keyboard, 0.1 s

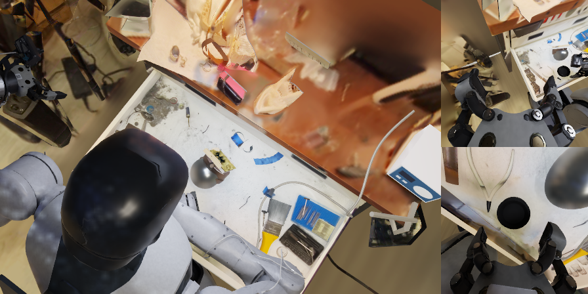R -129 1592 289, -7 97 24, 97 1 22, 113. L -425 1303 575, 71 56 43, 52 -1 -85, 121. Camera 1659, 0 96 28, 100 0 0

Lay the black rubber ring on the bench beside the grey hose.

R> a2 f1 x1
